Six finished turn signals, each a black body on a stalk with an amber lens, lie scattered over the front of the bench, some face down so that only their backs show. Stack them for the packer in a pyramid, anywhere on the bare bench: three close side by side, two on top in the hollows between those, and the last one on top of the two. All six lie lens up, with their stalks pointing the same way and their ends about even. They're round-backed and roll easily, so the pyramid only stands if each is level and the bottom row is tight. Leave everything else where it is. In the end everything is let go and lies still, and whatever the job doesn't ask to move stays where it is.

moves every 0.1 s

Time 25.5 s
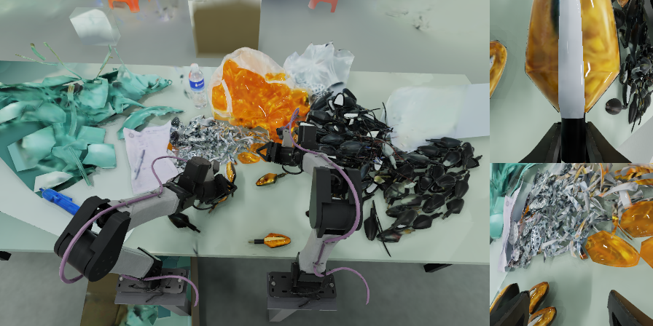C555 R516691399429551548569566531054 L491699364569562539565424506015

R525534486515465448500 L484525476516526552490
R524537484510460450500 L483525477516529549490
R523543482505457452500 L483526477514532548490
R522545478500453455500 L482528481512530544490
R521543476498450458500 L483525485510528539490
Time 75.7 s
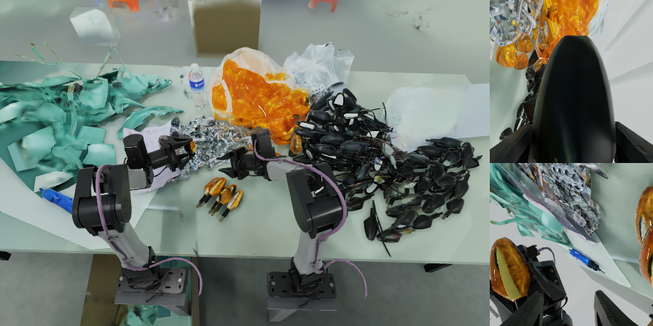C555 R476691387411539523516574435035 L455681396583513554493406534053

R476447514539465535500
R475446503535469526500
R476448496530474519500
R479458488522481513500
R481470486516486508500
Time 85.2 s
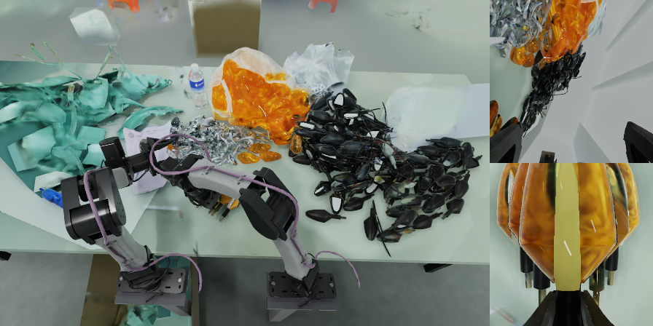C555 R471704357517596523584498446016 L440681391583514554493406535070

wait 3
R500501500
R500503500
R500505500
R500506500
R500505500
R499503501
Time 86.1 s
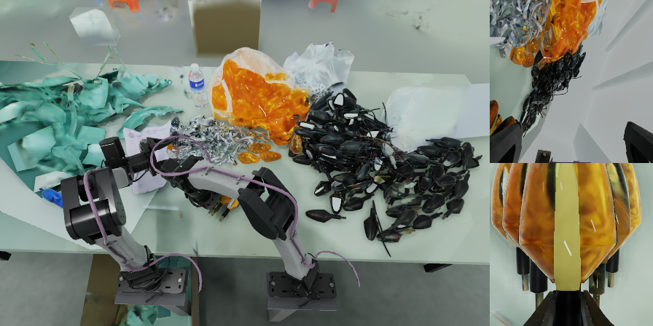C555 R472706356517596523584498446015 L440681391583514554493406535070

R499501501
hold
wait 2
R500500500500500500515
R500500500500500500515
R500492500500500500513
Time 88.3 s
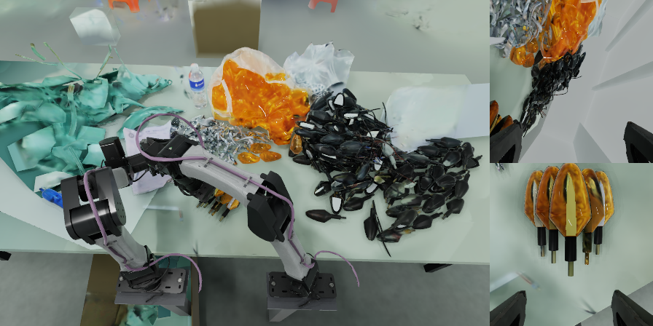C555 R468682353517596523584498446060 L440680391583514554493406535070

R500498499
hold
R499498501
R499498501
hold
hold
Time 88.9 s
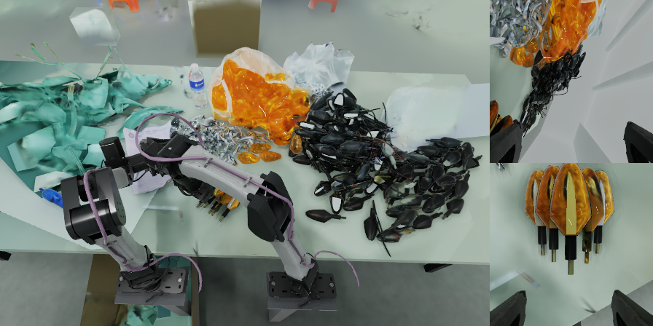C555 R468682353517596523584498446060 L440680391583514554493406535070

hold
hold
hold
hold
hold
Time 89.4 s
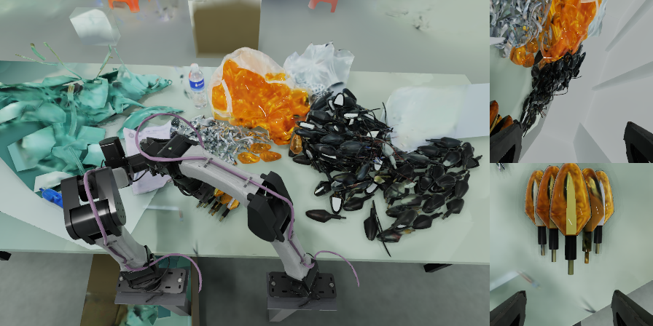C555 R468682353517596523584498446060 L440680391583514554493406535070

hold
hold
hold
hold
hold
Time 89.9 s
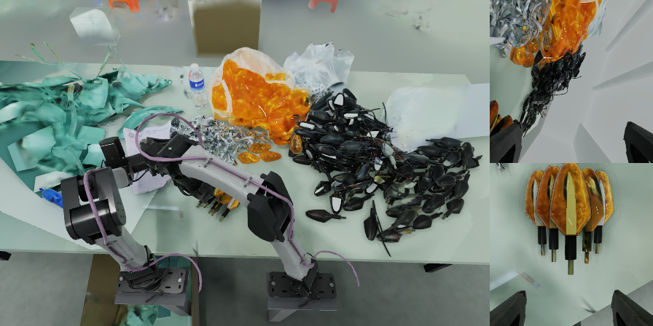C555 R468682353517596523584498446060 L440680391583514554493406535070

done
